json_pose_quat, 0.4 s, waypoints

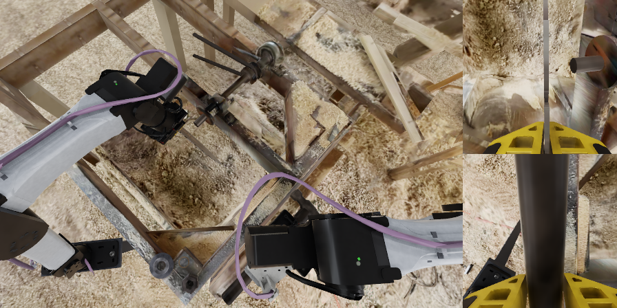R 4 -122 202, -6 5 -100, 78 62 -1, 26. L 314 104 143, 17 -18 -97, 65 -72 25, 2. Camera 55 6 722, 29 -8 -96, -10 -99 5
{"right": {"position": [0.004, -0.122, 0.202], "rotation": [0.037, -0.433, -0.901, -0.012], "gripper": 0.026}, "left": {"position": [0.314, 0.104, 0.143], "rotation": [0.118, 0.926, 0.355, 0.048], "gripper": 0.002}}

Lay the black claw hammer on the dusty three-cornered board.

{"right": {"position": [0.004, -0.116, 0.214], "rotation": [0.047, -0.432, -0.900, -0.028], "gripper": 0.000}, "left": {"position": [0.313, 0.101, 0.140], "rotation": [0.114, 0.927, 0.354, 0.044], "gripper": 0.000}}
